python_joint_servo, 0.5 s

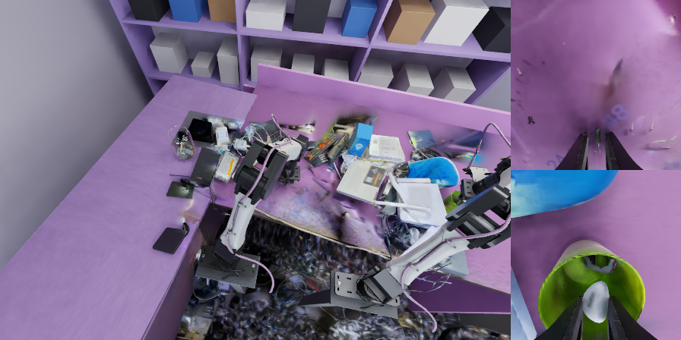R joints -44 132 119 -65 0 -40, 361 -576 79, 15 -15 -98, -8 -99 14, 16. L joints -24 122 83 -52 0 -28, 351 76 -13, -2 1 -100, 8 -100 -1, 11. Camera -121 114 831, 52 10 -85, 18 -98 0
right.servo_j([-0.764, 2.303, 2.077, -1.129, 0.003, -0.691])
right.gripper.move(0.016)
left.servo_j([-0.411, 2.135, 1.454, -0.914, 0.003, -0.490])
left.gripper.move(0.011)

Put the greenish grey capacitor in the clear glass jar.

right.servo_j([-0.769, 2.332, 2.017, -1.038, 0.003, -0.696])
right.gripper.move(0.000)
left.servo_j([-0.414, 2.143, 1.450, -0.902, 0.003, -0.493])
left.gripper.move(0.000)
